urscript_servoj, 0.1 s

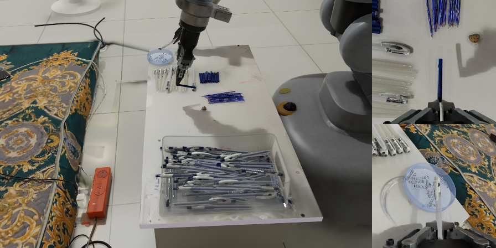R joints -60 58 25 83 -19 -2 -40, 520 -278 38, 62 39 -68, 76 -49 42, 8. L joints -13 -67 76 -88 35 -2 64, 476 46 64, 24 4 -97, -17 99 0, 4. Camera 384 906 609, 6 -77 -63, -100 -7 -1
servoj([-1.0485, 1.0167, 0.4320, 1.4472, -0.3317, -0.0427, -0.6989]) # right
rq_move(236) # right
servoj([-0.2347, -1.1749, 1.3298, -1.5272, 0.6154, -0.0271, 1.1238]) # left
rq_move(244) # left

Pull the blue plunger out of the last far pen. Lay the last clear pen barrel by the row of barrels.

servoj([-0.9955, 1.0042, 0.3717, 1.5072, -0.4190, -0.2053, -0.7563]) # right
rq_move(250) # right
servoj([-0.2023, -1.1721, 1.2931, -1.5447, 0.5785, 0.0906, 1.1348]) # left
rq_move(255) # left
